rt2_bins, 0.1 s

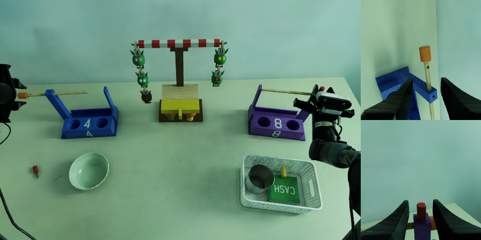R 509 -451 194, 96 -29 3, -29 -96 0, 35. L 497 495 208, 60 5 -80, 80 -6 60, 42. Camera 16 -12 766, 56 1 -83, 0 -100 -2

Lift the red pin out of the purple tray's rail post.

0 128 128 128 128 128 128 167 126 118 132 135 123 120 148
